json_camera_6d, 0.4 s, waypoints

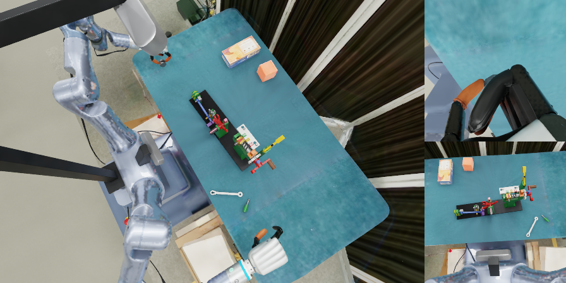R 196 302 723, 5 -67 74, 78 -44 -45, 24, tips -36 94 113, -58 115 139, -43 77 79, -57 76 66, -73 78 56. L -263 -417 1101, 7 61 79, 94 -30 15, 32, tips 14 92 121, 35 126 142, 30 83 80, 44 81 69, 59 84 56. Camera 1051, 0 -24 -97
{"right": {"position": [0.196, 0.302, 0.723], "rotation": [-0.623, -0.601, -0.500, 0.780, -0.437, -0.447], "gripper": 0.024, "thumb": [-0.036, 0.094, 0.113], "index": [-0.058, 0.115, 0.139], "middle": [-0.043, 0.077, 0.079], "ring": [-0.057, 0.076, 0.066], "little": [-0.073, 0.078, 0.056]}, "left": {"position": [-0.263, -0.417, 1.101], "rotation": [-0.327, -0.734, 0.596, 0.942, -0.302, 0.145], "gripper": 0.032, "thumb": [0.014, 0.092, 0.121], "index": [0.035, 0.126, 0.142], "middle": [0.030, 0.083, 0.080], "ring": [0.044, 0.081, 0.069], "little": [0.059, 0.084, 0.056]}}

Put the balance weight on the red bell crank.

{"right": {"position": [0.196, 0.301, 0.723], "rotation": [-0.622, -0.601, -0.501, 0.781, -0.436, -0.447], "gripper": 0.028, "thumb": [-0.036, 0.094, 0.113], "index": [-0.058, 0.115, 0.139], "middle": [-0.043, 0.077, 0.079], "ring": [-0.057, 0.076, 0.066], "little": [-0.073, 0.078, 0.056]}, "left": {"position": [-0.181, -0.316, 1.007], "rotation": [0.030, -0.746, 0.665, 0.994, 0.095, 0.062], "gripper": 0.000, "thumb": [0.014, 0.092, 0.122], "index": [0.035, 0.127, 0.142], "middle": [0.030, 0.083, 0.080], "ring": [0.044, 0.081, 0.069], "little": [0.059, 0.084, 0.056]}}
